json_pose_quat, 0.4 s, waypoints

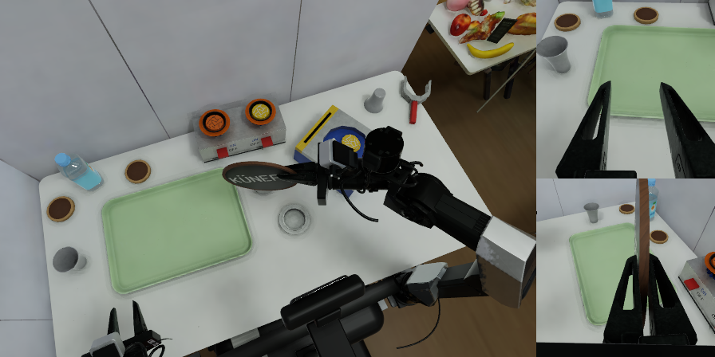R 296 -55 331, 41 89 -19, 91 -41 3, 5. L 175 331 194, 95 4 -31, 4 -100 -1, 36. Camera 91 58 903, 34 -13 -93, -35 -94 0
{"right": {"position": [0.296, -0.055, 0.331], "rotation": [0.335, -0.643, -0.426, -0.541], "gripper": 0.005}, "left": {"position": [0.175, 0.331, 0.194], "rotation": [0.015, -0.809, -0.011, -0.587], "gripper": 0.036}}

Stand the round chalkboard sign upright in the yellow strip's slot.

{"right": {"position": [0.281, -0.066, 0.337], "rotation": [0.563, -0.608, -0.338, -0.446], "gripper": 0.000}, "left": {"position": [0.237, 0.293, 0.238], "rotation": [-0.106, -0.834, 0.047, -0.539], "gripper": 0.035}}
